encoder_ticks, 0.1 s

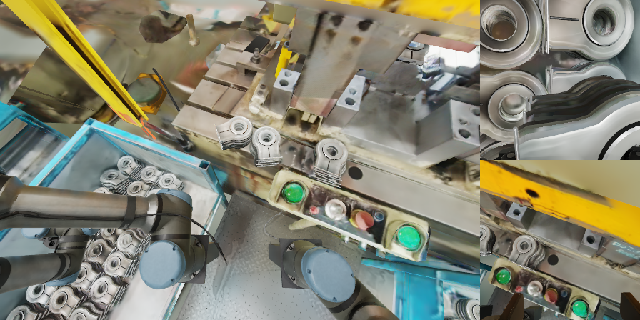R joints -137 -77 -43 -132 110 -45, 154 -448 1013, 47 1 -88, 2 -100 0, 87. L joints 5 -135 -124 2 82 -66, 114 768 147, 9 26 -96, 32 91 27, 69. Camera 71 2 1055, 41 3 -91, 4 -100 -2
488,1176,1560,540,3298,1532,87,2109,514,637,2069,2983,1299,69

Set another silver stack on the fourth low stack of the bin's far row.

488,1176,1560,540,3298,1532,87,2103,487,660,2075,2985,1294,29
